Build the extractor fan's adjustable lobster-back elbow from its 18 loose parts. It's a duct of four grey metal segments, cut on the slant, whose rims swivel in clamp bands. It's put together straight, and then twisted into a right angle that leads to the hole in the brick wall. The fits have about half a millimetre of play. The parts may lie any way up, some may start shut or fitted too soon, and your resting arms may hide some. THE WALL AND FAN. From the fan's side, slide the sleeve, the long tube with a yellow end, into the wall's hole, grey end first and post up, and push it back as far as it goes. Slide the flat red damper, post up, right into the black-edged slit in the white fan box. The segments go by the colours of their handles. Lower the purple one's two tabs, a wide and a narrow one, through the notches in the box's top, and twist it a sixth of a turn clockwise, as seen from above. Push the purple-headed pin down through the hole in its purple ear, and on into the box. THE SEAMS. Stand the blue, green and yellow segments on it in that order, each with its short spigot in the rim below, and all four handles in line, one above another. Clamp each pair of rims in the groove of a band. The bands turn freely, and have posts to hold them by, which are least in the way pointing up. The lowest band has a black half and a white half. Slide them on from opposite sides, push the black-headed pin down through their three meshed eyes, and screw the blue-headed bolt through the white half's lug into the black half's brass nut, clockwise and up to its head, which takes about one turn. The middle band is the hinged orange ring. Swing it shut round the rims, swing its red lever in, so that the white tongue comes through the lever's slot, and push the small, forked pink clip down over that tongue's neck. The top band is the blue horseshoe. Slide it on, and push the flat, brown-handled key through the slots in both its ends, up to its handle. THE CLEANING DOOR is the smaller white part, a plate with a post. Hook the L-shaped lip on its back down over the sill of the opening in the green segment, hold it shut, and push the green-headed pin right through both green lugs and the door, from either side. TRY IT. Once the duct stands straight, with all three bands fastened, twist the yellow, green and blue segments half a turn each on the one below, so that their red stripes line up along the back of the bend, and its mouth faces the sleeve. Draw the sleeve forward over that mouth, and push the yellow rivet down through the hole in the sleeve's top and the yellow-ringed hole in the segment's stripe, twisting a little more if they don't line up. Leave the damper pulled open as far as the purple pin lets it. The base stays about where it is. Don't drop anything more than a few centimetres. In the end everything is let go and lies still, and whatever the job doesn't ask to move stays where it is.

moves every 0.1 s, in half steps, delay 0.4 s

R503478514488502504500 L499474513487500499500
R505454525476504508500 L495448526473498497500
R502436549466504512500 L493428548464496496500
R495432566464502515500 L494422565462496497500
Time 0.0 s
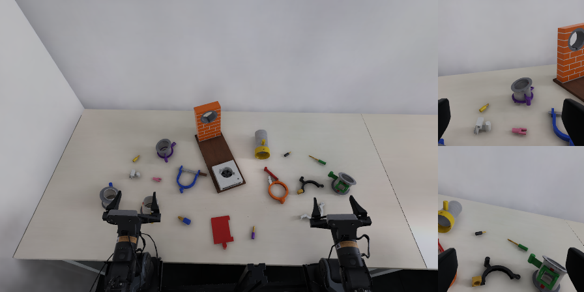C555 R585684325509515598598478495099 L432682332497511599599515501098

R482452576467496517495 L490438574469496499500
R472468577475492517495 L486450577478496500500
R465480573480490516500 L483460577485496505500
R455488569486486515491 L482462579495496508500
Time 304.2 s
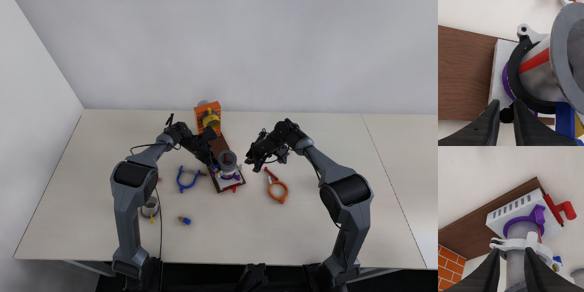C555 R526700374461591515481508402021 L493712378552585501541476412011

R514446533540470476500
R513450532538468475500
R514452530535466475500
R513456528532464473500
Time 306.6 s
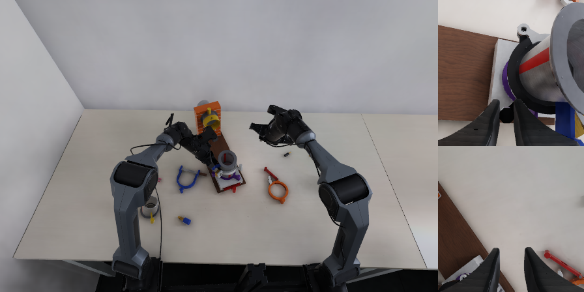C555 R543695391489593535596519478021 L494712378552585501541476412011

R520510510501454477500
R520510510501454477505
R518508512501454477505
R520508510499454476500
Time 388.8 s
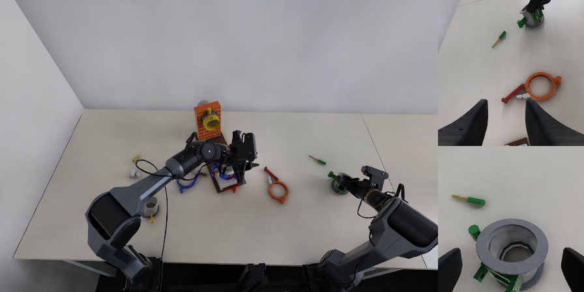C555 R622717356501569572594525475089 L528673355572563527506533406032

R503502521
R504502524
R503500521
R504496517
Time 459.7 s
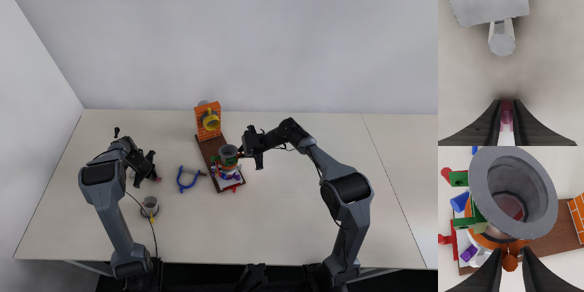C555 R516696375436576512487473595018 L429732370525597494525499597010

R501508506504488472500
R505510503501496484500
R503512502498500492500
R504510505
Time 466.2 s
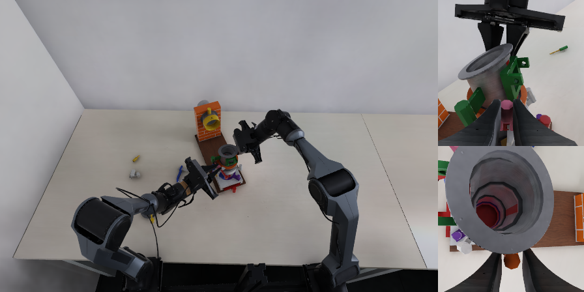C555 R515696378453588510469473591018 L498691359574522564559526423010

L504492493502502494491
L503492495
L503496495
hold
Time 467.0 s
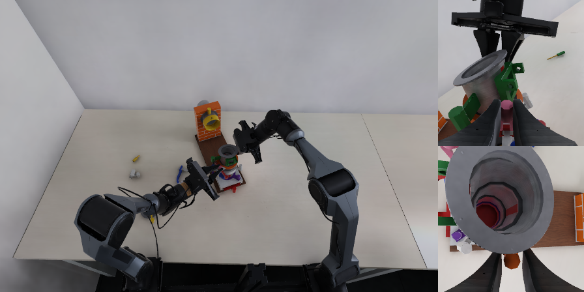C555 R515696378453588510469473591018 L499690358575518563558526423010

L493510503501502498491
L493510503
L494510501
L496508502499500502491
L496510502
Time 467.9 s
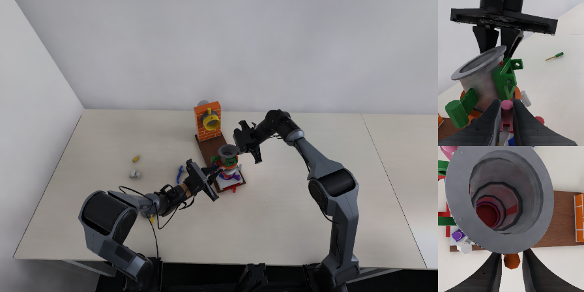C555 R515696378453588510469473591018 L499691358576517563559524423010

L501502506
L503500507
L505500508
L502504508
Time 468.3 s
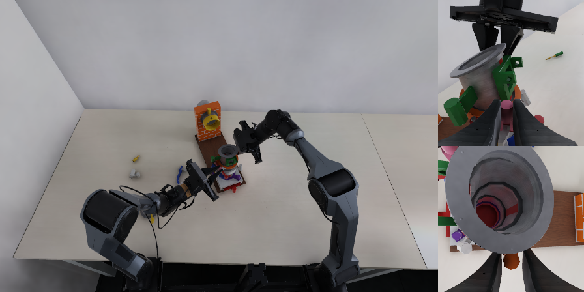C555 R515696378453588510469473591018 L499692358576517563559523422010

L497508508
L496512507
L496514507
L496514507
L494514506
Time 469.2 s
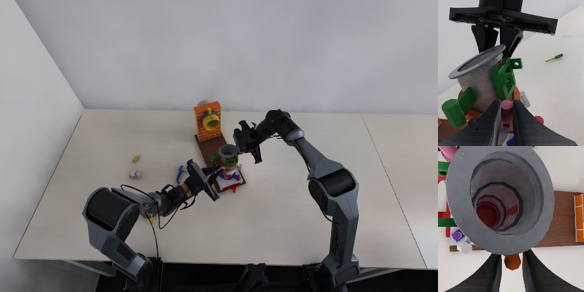C555 R515696378453588510469473591018 L499692358576516562559523422010

L498500503
L498500503
L495500504
L495500504
L498500503
L497500505
L497500505
L497500505
L497500505
L497500505
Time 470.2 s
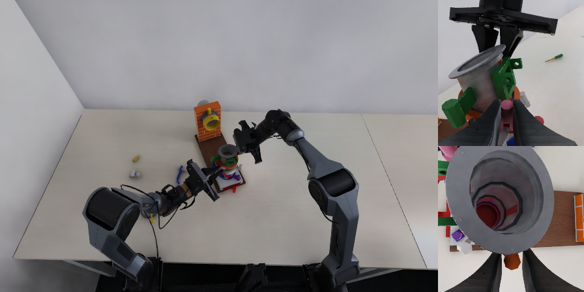C555 R515696378453588510469473591018 L499692358577516562559523422010

L498500503
hold
hold
hold
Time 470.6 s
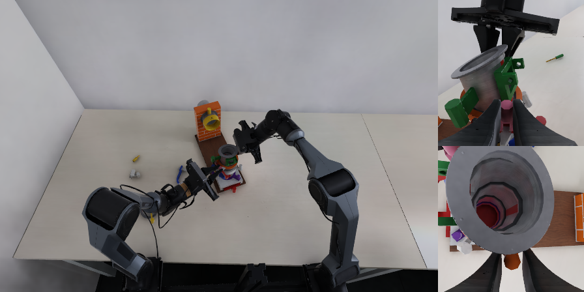C555 R515696378453588510469473591018 L499692359576516563559523422010

hold
hold
hold
hold
L498502499
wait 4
L497502498
L497502498
L497504498
L498504499
L499502497
L499502497
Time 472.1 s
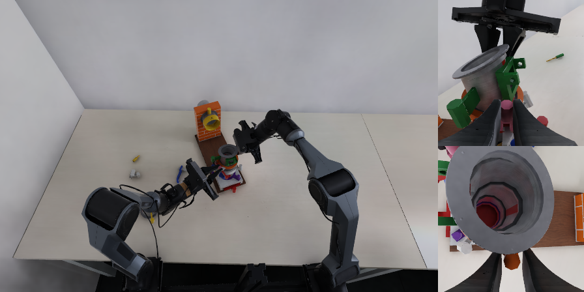C555 R515696378453588510469473591018 L498692359577516562558524422010

L499504497
L499504497
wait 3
L501504503501500503491
L500510504501502506491
L500512504500502507491
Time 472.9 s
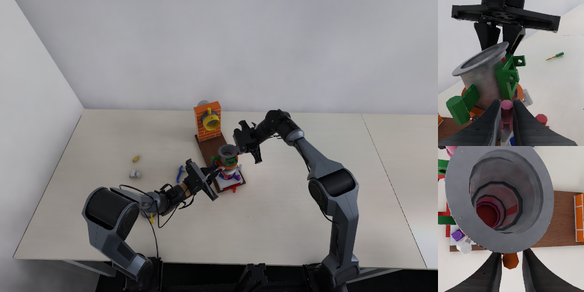C555 R515696378453588510469473591018 L498693359576517562558524422010

L500512504498502506491
L500512504
L500514504
L500514504498500506491
L500512504
L498514503
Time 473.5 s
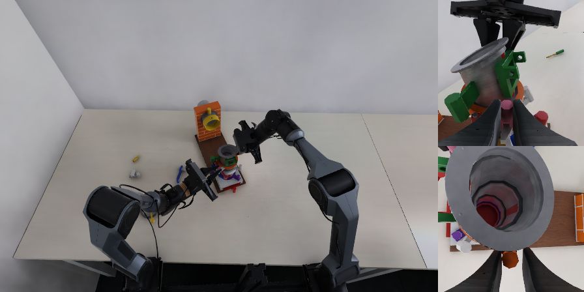C555 R515696378453588510469473591018 L498694359576518562558524422010

L498514503
L498512503
L498512503495498504491
L498512503495498504491
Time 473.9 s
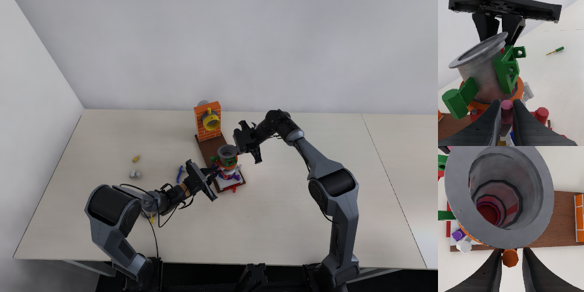C555 R515696378453588509469473591018 L498695359576518562557525422010

L498512503495500504491
L498512503495500504491
L498512503495498504491
L499512502497498505491
L499512502
L499508502
L499504502499500502491
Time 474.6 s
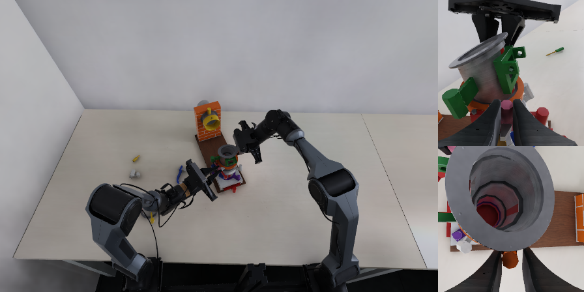C555 R515696378453588509469474591018 L498695359576518562557525422010

L502500501500502500491
L502496501500504500491
L502494501501506498491
L502496501501504498514
L502496501501502498510
L502496501501500498506
L506482499505502496500
L506476499507502493500
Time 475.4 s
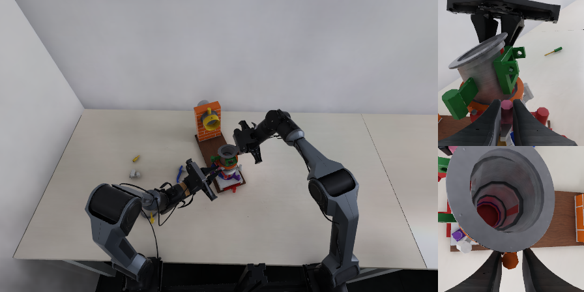C555 R515696378453588509469474591018 L498695359577519560556525421012

L507474500507504493500
L508474498507504493500
L506478499507502493500
L504480500506502494500
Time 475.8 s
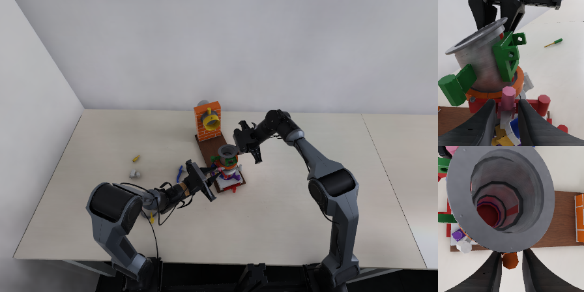C555 R515696378453588509469474591018 L497698360576523561556525421019

L503486499
L502494501
hold
hold
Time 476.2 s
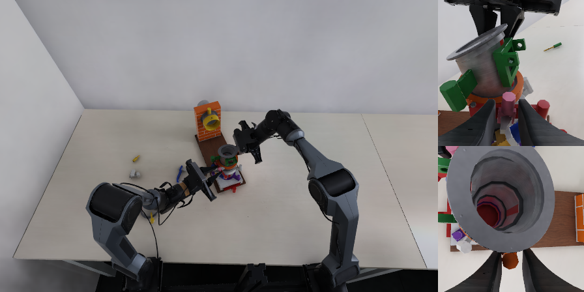C555 R515696378453588509469474591018 L497696359577519560556524421019

hold
hold
R500500500500500500511
R500500500500500500511
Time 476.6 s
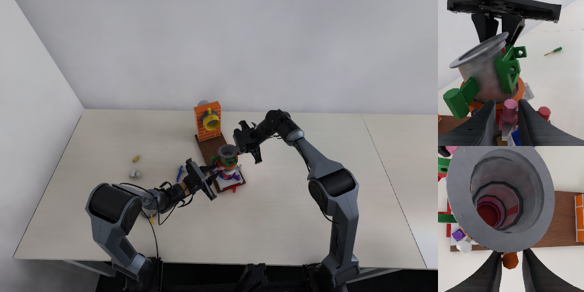C555 R515696378453588509469474591018 L498695360578518560556525421019

R500500500500500500506
hold
hold
hold
hold
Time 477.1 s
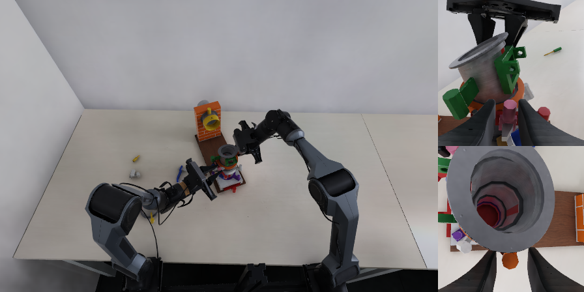C555 R515696378453588509469474591028 L498695360578518560556525421019

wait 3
R518482502499508502500 L477498488503498507500
R536464504498516503500 L453496477506498513500
R544470509491530506500 L443500482509494527500
R549482513485540509500 L445508493511492538500
R548500514477544509500 L446514506514490545500
R543510514475546510500 L446514510513490546500
R542512513475546510500 L443516511510490547500
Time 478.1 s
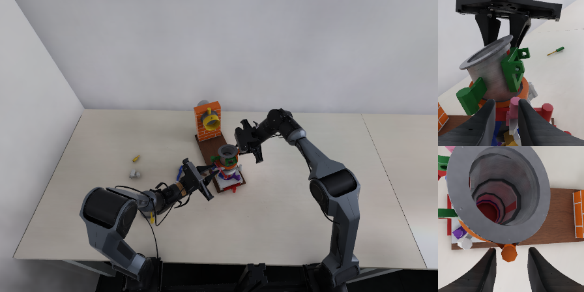C555 R519693380453587512477475594028 L492692358575520562555533423019

R540516512475546510500 L442516512510488547500
R542520513474544511500 L441516517509488549500
R542520513472544510500 L442518520507488548500
R542522513472546510500 L441520521503490547500
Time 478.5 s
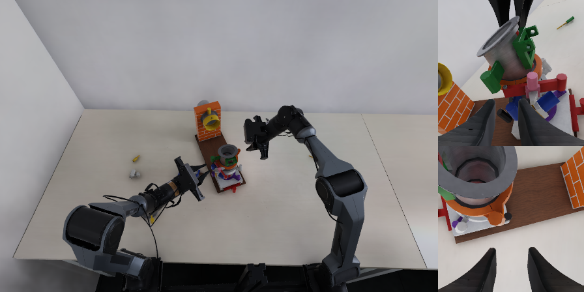C555 R526693382453587514502486599028 L484694360566532568547552429019

R541522510472546510500 L441524521500490548500
R541520510474546511500 L444528521497492548500
R542520508474544511500 L445532519496492550500
R544520509474544511500 L443534518492492549500
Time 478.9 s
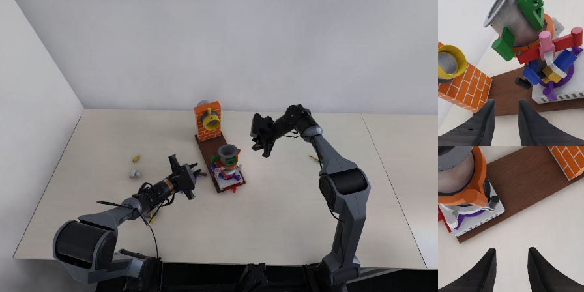C555 R532695385453587514523497597028 L476696362555543572537565433019

R542520508474546511500 L441538514488492547500
R542520508474546511500 L435542508483488544500
R543520507474546511500 L432548501481488545500
R543520507472546513500 L427546495478486545500
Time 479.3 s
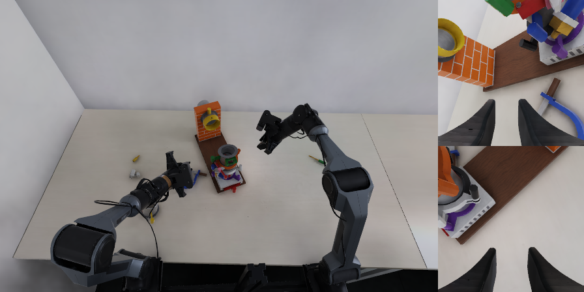C555 R539697387452587515546510588028 L468700366540556573519573434019

R543520507474546514500 L426544490476486544500
R543520504474544514500 L426538490478488545500
R543520504475544513500 L429532492477490547500
R543520504475544513500 L433526497477492547500
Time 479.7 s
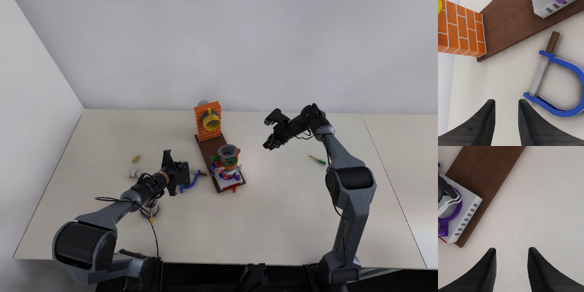C555 R547700389452586515567525570028 L456706367519570569505569428019

R543520504475546513500 L435522501477494547500
R544518502474546514500 L437520502477496547500
R544518502474546514500 L440518501475498546500
R544518502474544514500 L441518502475498546500
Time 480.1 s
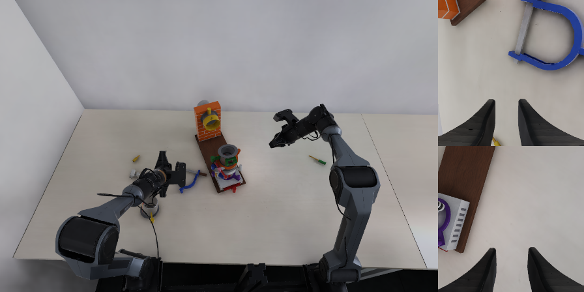C555 R553702390451585516578535552028 L447710367500579562494562422019

R544518502474544514500 L442518501473498545500
R542520501474544514500 L444520502472498544507
R542518498474544514500 L445522500469498544507
R543518497474544514500 L448522500467498543506
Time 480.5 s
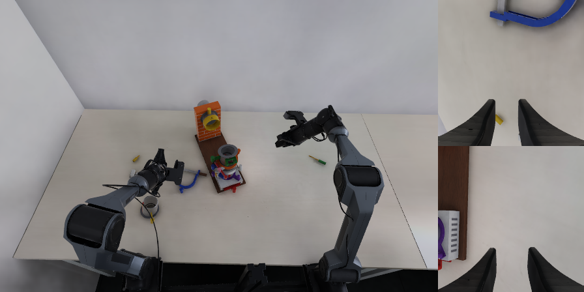C555 R560704391450585517585545526028 L438712369480583552481549415019

R544518495474546514500 L450524501467496543500
R544518495475546517500 L452524500467498543500
R542518494475544517500 L453524498466498542500
R543518497475544517500 L456522495467498540506
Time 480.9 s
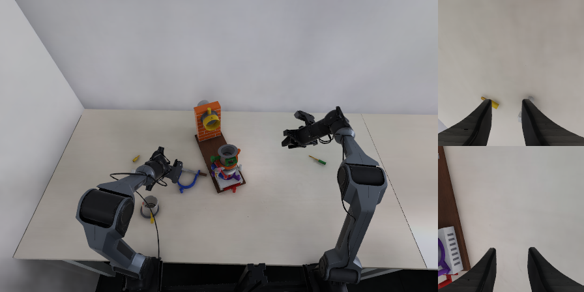C555 R567707392449584519586552499028 L431716371463584540472531409027

R542518494476544515500 L457518493467496540506
R541518491475544517500 L469508492477498528500
R541518491475544517500 L480500490486498517500
R542518494475544517500 L490496489492498509500
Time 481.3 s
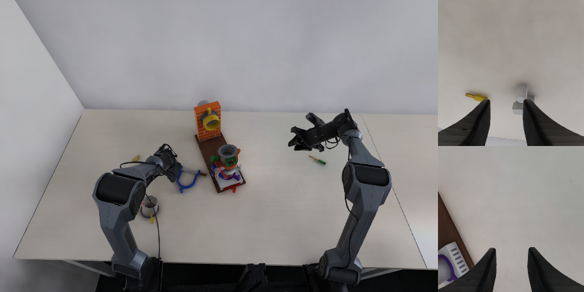C555 R574709392448583521578556472028 L424721373446580526468510406031

R543516492475544517500 L492494490495498508500
R541516491476544518500 L493496488495498508500
R541516488476544518500 L493496488496498507500
R539518487476544518500 L495496490497498505500
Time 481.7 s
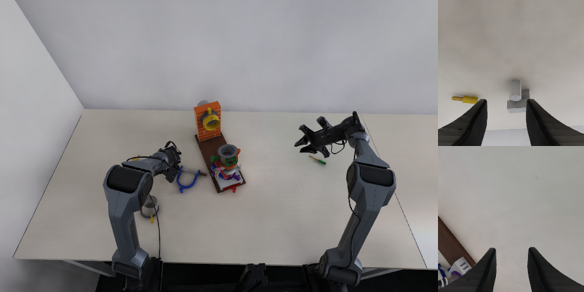C555 R581711392448582523565556448028 L421723373439576520468499405033

R541518488476544518500 L497498493
R543518489476546518500 L498500496
R543516489476546518500
R543516489476546518500
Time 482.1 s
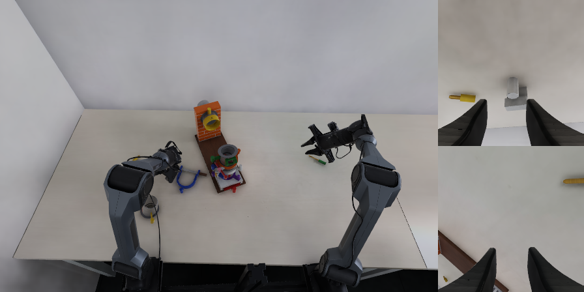C555 R588713391447581525546552428028 L420722372437575518469497405033

R543518489476546518500
R543518489478546519500
R541518488478546519500
R542518487478544519500
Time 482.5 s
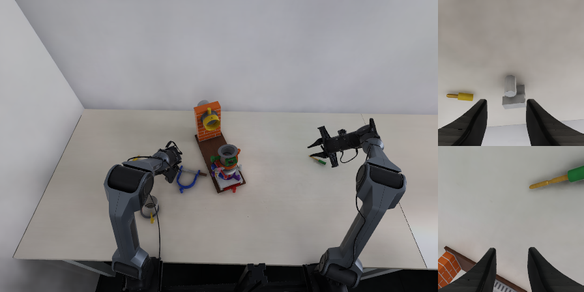C555 R594715389446580527523545414028 L420722372436575518469496405033

R542516487478544519500
R543516485477546521500
R541516484477546521500
R540518483479546522500
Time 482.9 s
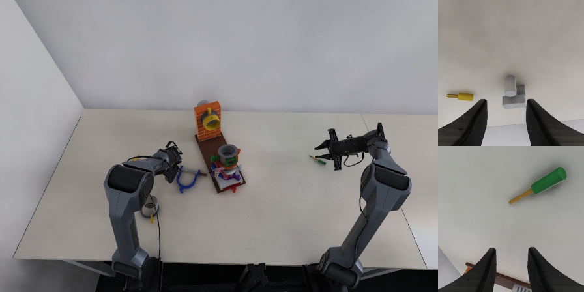C555 R601717388446579531498535406028 L420722372436575518469496405033

R540518483479544522500
R526514489485532516500
R524512489486528515500
R522512488487528513500
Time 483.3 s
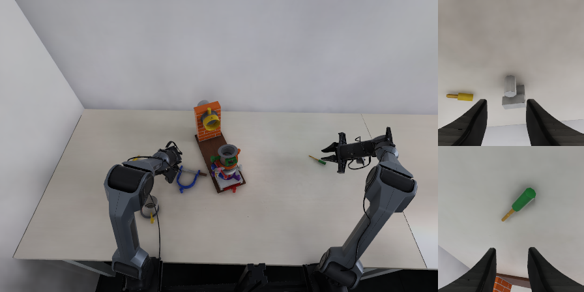C555 R608719385446577534471521407028 L420722372436575518469496405033

R522512488487528513500
R518510490490522512500
R515510491491520511500
R515510491491520511500
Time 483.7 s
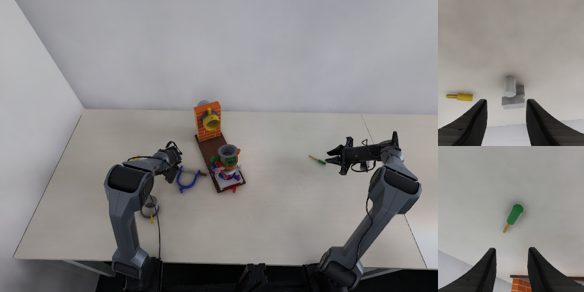C555 R612720384447576536458514410028 L420722372436575518469496405033

R517510489490522512500
R518510488490522512500
R514510490491518511500
R510508492495512508500
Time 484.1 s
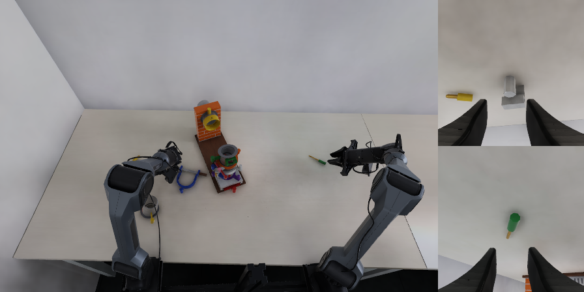C555 R614721383447576538449507414028 L420722372436575518469496405033

R503506495497508505500
R500506496498506503500
R500504496498506503500
R500504496498506503500
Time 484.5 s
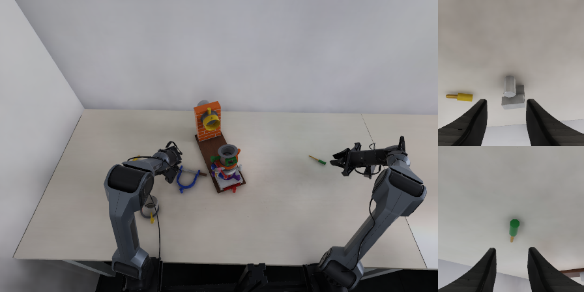C555 R617722382447575539442502419028 L420722372436575518469496405033

R502502497
hold
hold
hold
